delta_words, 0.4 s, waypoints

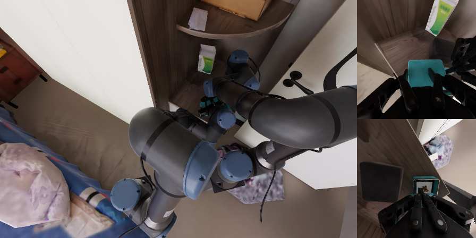R 257 901 531, -1 99 -13, 39 -11 -91, 1. L 161 900 491, -11 78 61, 92 -16 37, 60. Camera 1648, 0 91 42, 100 0 0

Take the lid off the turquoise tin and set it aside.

R left 29 away 2 tipaway 0 close 1 L left 24 up 3 away 4 tipaway 1 tipright 1 close 1
